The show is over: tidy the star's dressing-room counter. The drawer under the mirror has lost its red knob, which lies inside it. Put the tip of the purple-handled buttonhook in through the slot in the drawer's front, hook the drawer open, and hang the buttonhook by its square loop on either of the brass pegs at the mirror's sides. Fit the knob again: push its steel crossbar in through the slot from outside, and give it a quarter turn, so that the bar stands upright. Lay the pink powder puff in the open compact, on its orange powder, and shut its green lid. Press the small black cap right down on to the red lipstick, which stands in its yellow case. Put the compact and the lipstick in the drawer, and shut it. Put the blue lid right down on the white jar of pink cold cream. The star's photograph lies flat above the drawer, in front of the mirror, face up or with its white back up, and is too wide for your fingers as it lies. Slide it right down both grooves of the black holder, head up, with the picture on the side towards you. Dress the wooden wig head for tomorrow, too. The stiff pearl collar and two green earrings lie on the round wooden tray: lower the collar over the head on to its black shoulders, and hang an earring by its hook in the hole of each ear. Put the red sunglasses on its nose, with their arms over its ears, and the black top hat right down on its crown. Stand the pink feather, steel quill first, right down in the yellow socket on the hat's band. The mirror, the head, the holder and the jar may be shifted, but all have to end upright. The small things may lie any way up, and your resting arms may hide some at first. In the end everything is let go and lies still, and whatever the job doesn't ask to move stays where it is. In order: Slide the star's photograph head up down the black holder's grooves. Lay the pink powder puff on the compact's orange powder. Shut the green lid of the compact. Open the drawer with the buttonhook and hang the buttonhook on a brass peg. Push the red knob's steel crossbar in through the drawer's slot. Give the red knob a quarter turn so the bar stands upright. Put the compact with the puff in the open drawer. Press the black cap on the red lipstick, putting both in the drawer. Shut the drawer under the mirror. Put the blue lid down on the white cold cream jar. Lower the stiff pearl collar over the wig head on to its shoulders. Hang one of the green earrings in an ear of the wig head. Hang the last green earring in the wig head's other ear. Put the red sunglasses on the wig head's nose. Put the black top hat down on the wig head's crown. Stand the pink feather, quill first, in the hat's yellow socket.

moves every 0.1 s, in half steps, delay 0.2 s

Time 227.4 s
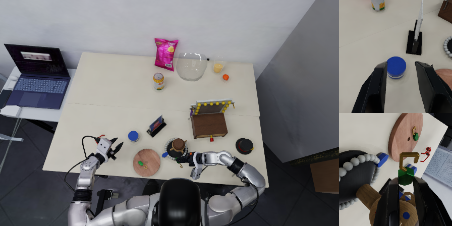C566 R513719285421561507440424477015e586682258 L445702305550542575582503443031e427674227

R522502520466532523490e506516481
R520504520466532523490e504518482
R516502523466532523490
R514502527468530523490
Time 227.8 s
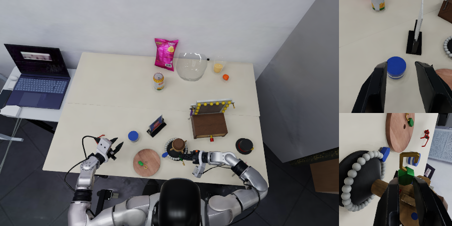C566 R517719289415552512448415503015e587683254 L445702305550542575582503443031e427674227

R511506529466530523490
R511512533466532523490
R511518537464534521490
R510522539464536521490
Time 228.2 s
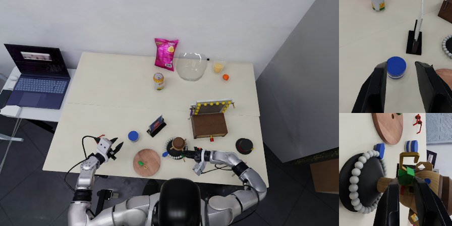C566 R519719293411543517462411526015e587686253 L445702305550542575582503443031e427674227

R506526544464536519490
R502526542465534517490
R503522530475524512490
R500518522481516510490
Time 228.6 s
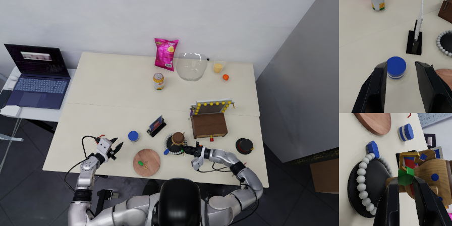C566 R520721301410536527480414548015e585690254 L445702305550542575582503443031e427674227

R496516518487512507490
R494516519487512507490
R493512517491510507490
R495510514491508507490
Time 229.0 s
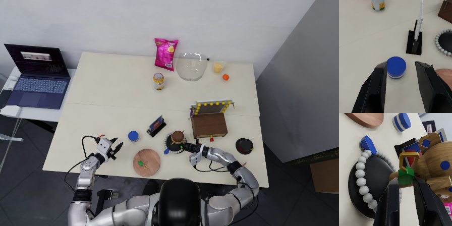C566 R519724305411534532490419558015e583693256 L445702305550542575582503443031e427674227

R495508514490508505490
R495506514490508505490
R493506513492508505490
R497504508494506505490
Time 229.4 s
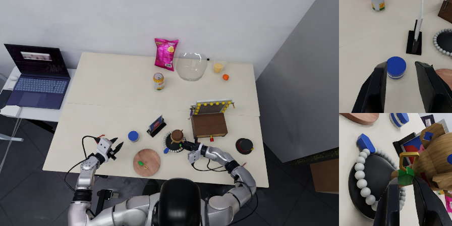C566 R518726308412533534494422562015e581695257 L445702305550542575582503443031e427674227

R498502502
hold
hold
hold
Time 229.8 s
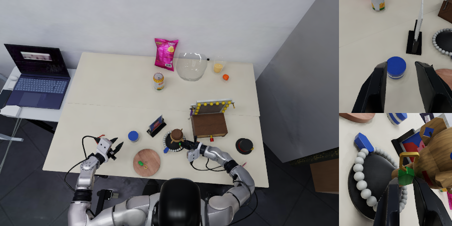C566 R518727309413533536497423564015e581695258 L445702305550542575582503443031e427674227

hold
R498492500
R496482502
R496478502
R497474506
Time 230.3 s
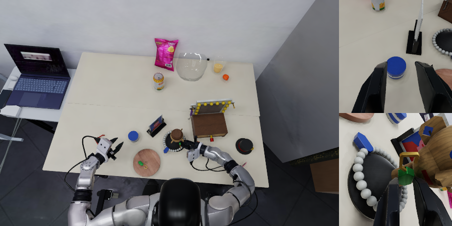C566 R518727310413534536498424565015e581695258 L445702305550542575582503443031e427674227

R494478505
R496484504
R498488502
R498490502
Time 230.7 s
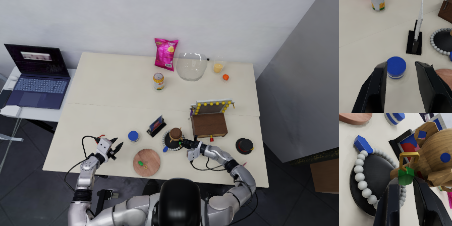C566 R517725310413534536497425566015e581694258 L445702305550542575582503443031e427674227

R498490502
R498490502
R498492502
R498494502
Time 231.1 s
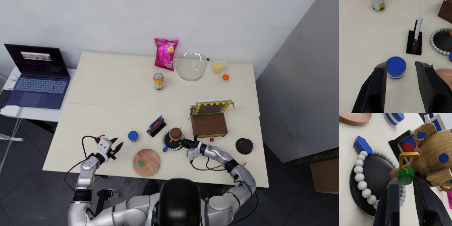C566 R517724310413534536498424565015e581694258 L445702305550542575582503443031e427674227

hold
hold
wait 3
L527504512506506495540
L554506521511514491540
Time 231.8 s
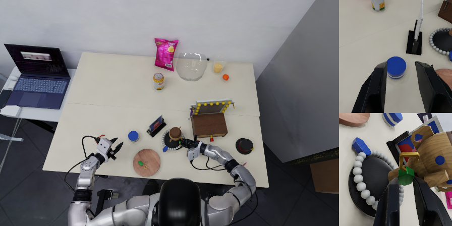C566 R517723310413533536498424565015e581694258 L445702305550542575582503443031e427674227

L578508519511514489533
L587510508505512492514
L582510501503510494505
R512498495 L584504501503508494500
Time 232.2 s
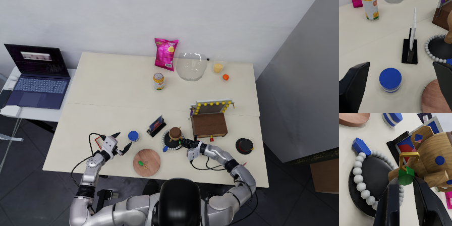C566 R517723310413533536498424565015e581694258 L453703308556536575579503439074e427675230

R521494490 L584504501503506494500
R527492490 L582504499501508494500
R529494483 L582506497501508494500
R532494477 L584508495501506494500
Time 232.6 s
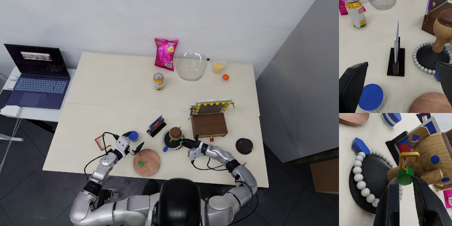C566 R519722310412532536498423564015e583693257 L467703309560533573577503436076e427675235

R532496475 L580510493499504494500e501514536
R533494469 L577514489498504496500e503532536
R533494465 L575520487496504498500
R535496465 L573524486494504501500
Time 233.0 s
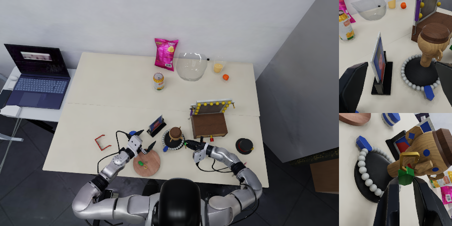C566 R524720307412532536498423564015e586690254 L481701310563527573574504433076e427676241

R520498476 L549526486494504503500
R518500480 L539524487494504505500
R518502480 L535514491
R522504480 L539506492
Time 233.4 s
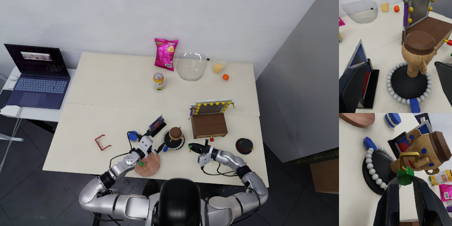C566 R529718303412531536499423563015e588686250 L492703310565526571574501432076e428684247

R517504482 L533508491500504502500
R515506485 L527508492
R513506487 L526504494
R513508487 L524502494
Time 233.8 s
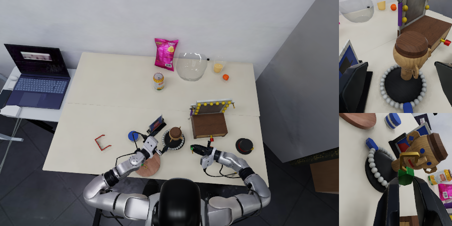C566 R532717301412531536499423563015e590685248 L497704309565527571573501432076e430688250

R513508487 L524502494
R513508487 L522500494
R513508489 L520500494
R509510491 L513500493
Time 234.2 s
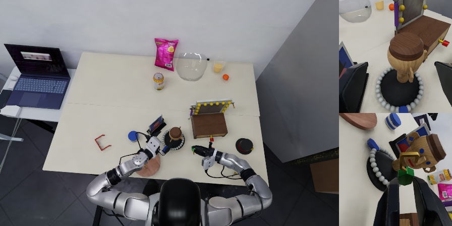C566 R533716299412531536499423563015e590684247 L500705309565527571573501432076e431690252

R507512493 L509500493
R508512495 L508496495
R508512495 L508496495
R508512495 L508496495
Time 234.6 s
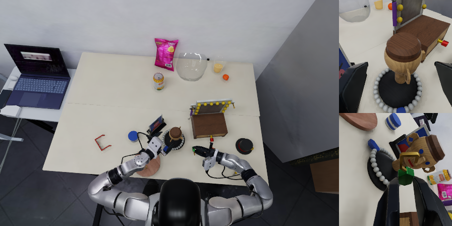C566 R533716299412531536499422563015e590683246 L501705309565528570573501432076e432691254

R506510495 L506496495
R504508498 L506496497
R502506498 L504498498
R502504500
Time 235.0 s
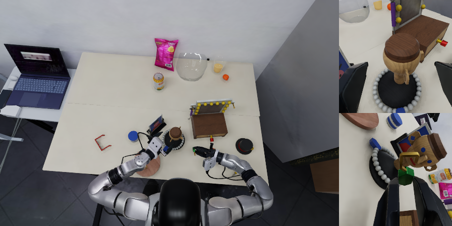C566 R534716298412532536499423564015e590683246 L502705309566528570573502431076e432691254

R502504500
hold
hold
hold
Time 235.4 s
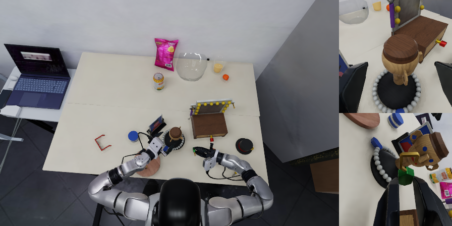C566 R534717298412532536498424564015e590683246 L502704308566527570572502431076e432692254

hold
L515506515
L527510528500500498500
L527514536
L519520530
L516516527500496502500
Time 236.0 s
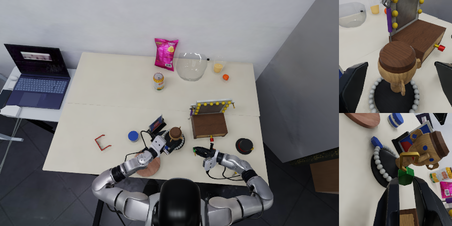C566 R534717298413532536498424565015e590683246 L506704311568525569571501430076e435694257

L514512523
L510510519
L508506517
L509506515
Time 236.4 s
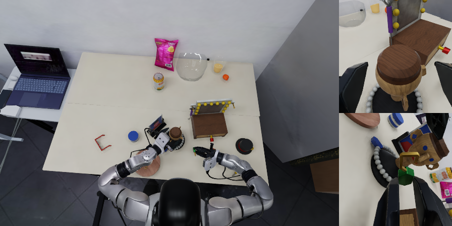C566 R534717298413532536498424565015e590683246 L510707315567526570572501431076e438698261

L509504515
L509504515
L505502512
L503500508
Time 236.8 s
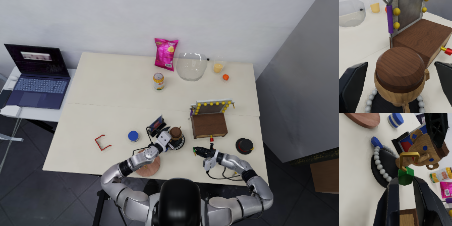C566 R534717298413532536498424565015e590683246 L511708317567526570572502431076e440699263

L500498504
L502496504
L502496504
L500496504500500500460
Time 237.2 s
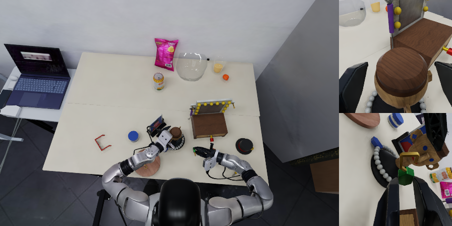C566 R534717298412532536498424565015e590683246 L512708317566526570572502431076e441700264

L498498504500498500460
L500498502500500500460
L500498500500500500460
L500498500500500500460
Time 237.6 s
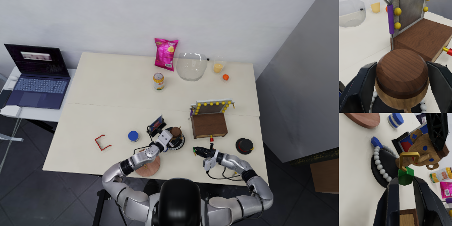C566 R534717298412532536498424565015e590683246 L512708318566526570572502431054e441700264

L500498500500500500460
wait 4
L500490500
L500482500
L500482496500514500490
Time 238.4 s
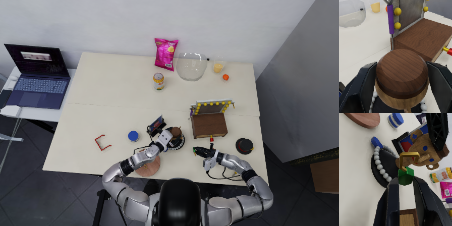C566 R534717298412532536498424565015e590683246 L512708318566527570572503431054e441699264

L501482490502530498490
L503484488504540496490
L505484488503544494490
L505484488504546496490
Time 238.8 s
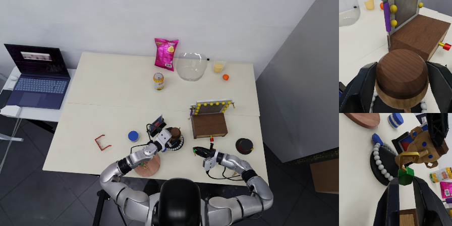C566 R534717298412532536498424565015e590683246 L511708317572530563565503424054e440696264

L503486488504546496490
L501486486506546495490
L501486486506546495490
L501486486506546495490
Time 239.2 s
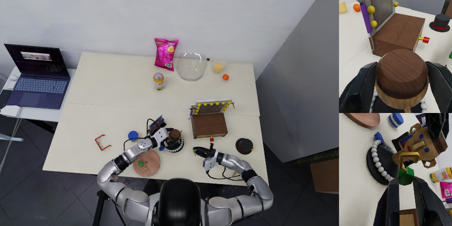C566 R534717298412532536498424565015e590683246 L511708314586529541543501410054e438693265

L501486488506546495490
L501486486504548496490
L499488486504548496490
L497494488504540498490
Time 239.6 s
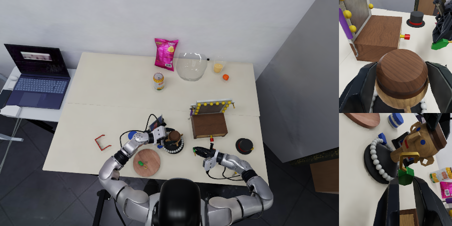C566 R534717298412532536498424565015e590683246 L510707312594528517517501402054e440693268

L497498488504532496490
L499504494504520498490
L502504498504510496490
hold
